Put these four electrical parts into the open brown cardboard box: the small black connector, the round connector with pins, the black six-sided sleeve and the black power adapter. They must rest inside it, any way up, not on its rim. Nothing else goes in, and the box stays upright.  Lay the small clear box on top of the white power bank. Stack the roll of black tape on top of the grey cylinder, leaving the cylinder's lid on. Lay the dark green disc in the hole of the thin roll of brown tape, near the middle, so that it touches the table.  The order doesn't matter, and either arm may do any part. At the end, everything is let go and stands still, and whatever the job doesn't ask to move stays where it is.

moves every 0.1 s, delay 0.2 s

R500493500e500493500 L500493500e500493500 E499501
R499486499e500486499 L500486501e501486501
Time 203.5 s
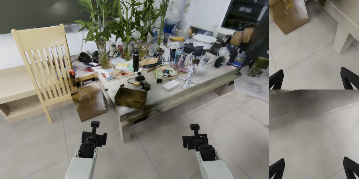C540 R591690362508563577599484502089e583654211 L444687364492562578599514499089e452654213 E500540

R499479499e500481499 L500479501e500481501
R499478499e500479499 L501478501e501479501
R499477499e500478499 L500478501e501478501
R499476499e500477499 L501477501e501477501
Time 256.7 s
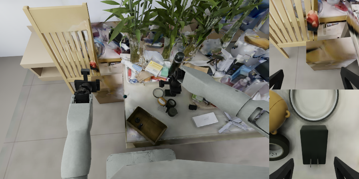C564 R564714353500600501504499600061e621622268 L428682355485562577599514508089e449652205 E494563

hold
R501498501
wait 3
L500498500
hold
hold
R499508501
R498518502
R497521500
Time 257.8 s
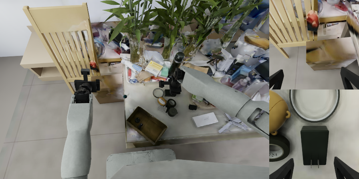C564 R564716353500600500504500600061e619623267 L428682355485562577599514508089e449652205 E494563

R496519499
R497514500
R499510500
R499504500500499500492
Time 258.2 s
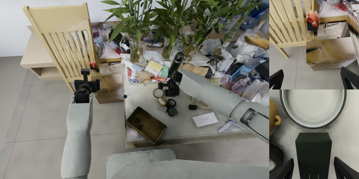C564 R564723353500600500504500600061e616625268 L428682355485562577599514508089e449652205 E494563

R499500500500499500492
R500498501500500500485
R500498501500500500485
R499498501501500500485
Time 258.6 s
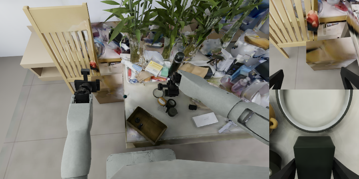C564 R563725353500600500503500600048e614626268 L428682355485562577599514508089e449652205 E494563

R499498501500500500485
R499498501500500500492
R500498500500500500492
R500487500500500500492
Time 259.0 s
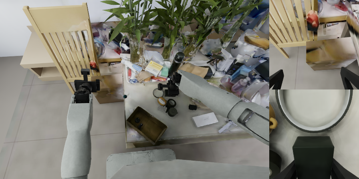C564 R563725353500600500503500600047e615626267 L428682355485562577599514508089e449652205 E494563

R500474500
R499466500
R505463503
R507474506
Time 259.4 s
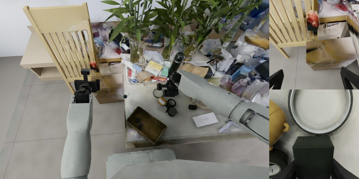C564 R561718350499600499502501600047e617624267 L428682355485562577599514508089e449652205 E494563

R505487506
R503495503
R501497501
R501497501
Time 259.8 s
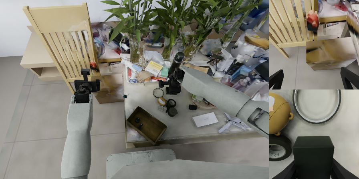C564 R563713352500600500503500600047e621622268 L428682355485562577599514508089e449652205 E494563

R502497501
R501497501
R501497501
R500498501
R500498501
R500497500
R501497500
R501498501 L500498500
hold
R499498500
R500498500
R500498500
R497485495500498500490
R494472489499496500490
R484471468498487499490
R478478452498479497490
R471484439496476498490
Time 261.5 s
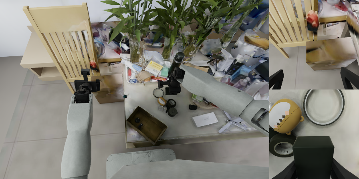C564 R559705348501600499495501600047e624620267 L428682355485562577599514508089e449652205 E494563

R470486438495476498490
R470484441495476498490
R469482443496476499490
R470482445497477499490e499499500
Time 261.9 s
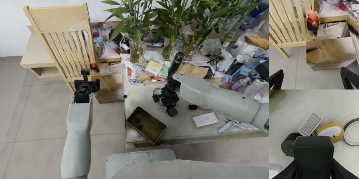C564 R547700321506599492462510592047e629617266 L428682355485562577599514508089e449652205 E494563

R470482445496477499490
R468488442495475498490
R466493441495473498490
R469516453496480500490
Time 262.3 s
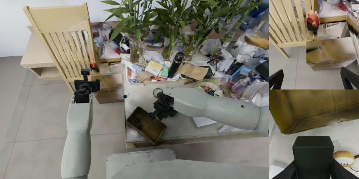C564 R538695300514599490434517574047e627618266 L428682355485562577599514508089e449652205 E494563

R476537467498488501490e479513502
R489548484500496500490e483512499
R497547490
R499537499
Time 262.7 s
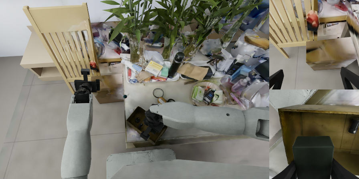C564 R527709285516598490421519558047e620623267 L428682355485562577599514508089e449652205 E494563

R500530496
R498521495
R497516495
R498509494499499501514
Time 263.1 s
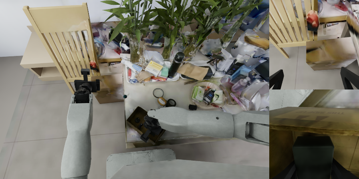C564 R528720287516598490422519559047e617626266 L428682355485562577599514508089e449652205 E494563

R499503494499499500510
R499501495499499500506
R499500495
R499500495
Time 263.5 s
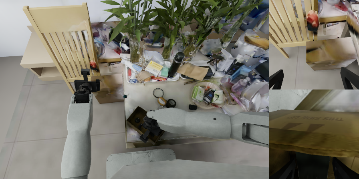C564 R528721287516598490421519558056e616627265 L428682355485562577599514508089e449652205 E494563

R499500495
R499500496
R499499497
R500499498
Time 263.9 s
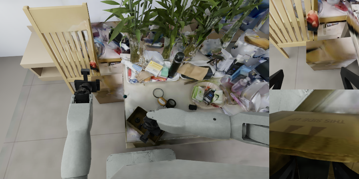C564 R528722286516598490421519558056e616627265 L428682355485562577599514508089e449652205 E494563

hold
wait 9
R500483500
R500468500
R504449504
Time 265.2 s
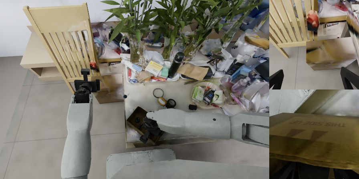C564 R527721285516598489420519557056e617626266 L428682355485562577599514508089e449652205 E494563

R512438512
R531448526503510501500
R546464534505519502500
R563487536505522500505
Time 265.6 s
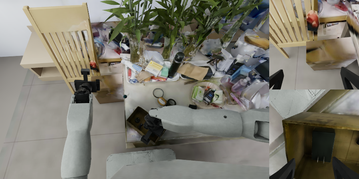C564 R532699289512599489424516563056e627618265 L428682355485562577599514508089e449652205 E494563

R568501531504522500505
R567507528503521500505
R565508528502521500500
R564507531503521501505
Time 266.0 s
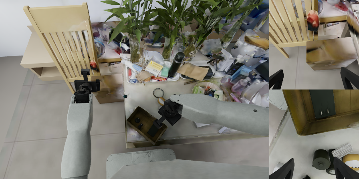C564 R552698300507599492442511581061e640610260 L428682355485562577599514508089e449652205 E494563

R564507533504520501500
R565508530503520500504
R564508529503520500500
R558506527503519500500
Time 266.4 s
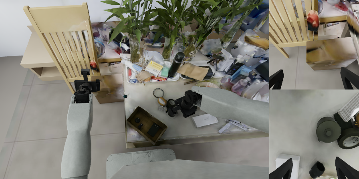C564 R578702315501600496471504596066e650602252 L428682355485562577599514508089e449652205 E494563

R553506524503517500500
R535513515501511500500
R521520507500506500500
R507519503
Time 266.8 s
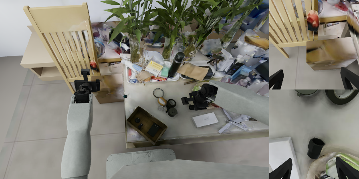C564 R596705324501600500490500600066e653600249 L428682355485562577599514508089e449652205 E494563

R498518499
R496512500
R498509500
R500504501
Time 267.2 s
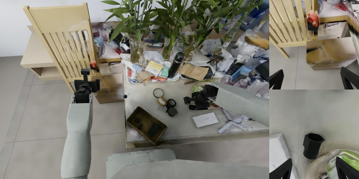C564 R598712325500600500492500600066e652602248 L428682355485562577599514508089e449652205 E494563

hold
hold
R500498501
R500498501
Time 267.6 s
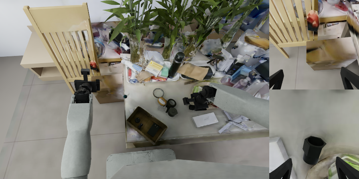C564 R598714325500600500493500600066e650604248 L428682355485562577599514508089e449652205 E494563

R500498501
hold
R500498500
R500498500
R500498500
R500498500
R500498500
R500498500
R499501501500507500500
R497504501500513500500
R495510498500514500500
R495515497500512500500
R497518496499507500500
R498519497
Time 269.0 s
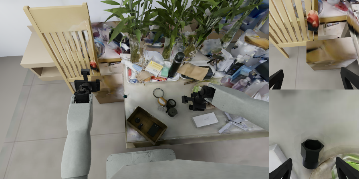C564 R597718325501600501511499599066e648607248 L428682355485562577599514508089e449652205 E494563

R499515499
R499512499
R499506499500500501494
R499501499500500500494
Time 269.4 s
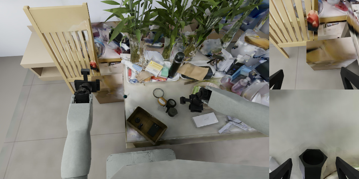C564 R596724326500600501513499599066e646611248 L428682355485562577599514508089e449652205 E494563

R500499499499500500488
R500499500500500500488
R500499500500500500488
R500498499500500500488
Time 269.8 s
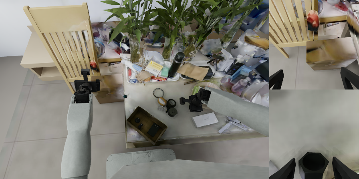C564 R596725325500600501512499599048e645611248 L428682355485562577599514508089e449652205 E494563

R499498500500500500488
R500498500500500500488
R500498500500500500494
R500498500500500500494
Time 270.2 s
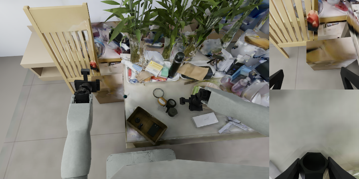C564 R596725325500600501512499599042e645611248 L428682355485562577599514508089e449652205 E494563

R500486500500500500494
R500474500500500500504
R501467500
R506465501
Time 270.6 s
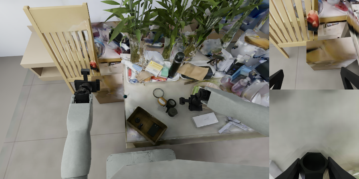C564 R594722324499600500511500599042e646610247 L428682355485562577599514508089e449652205 E494563

R506476504
R503488503
R502496501
R500498500
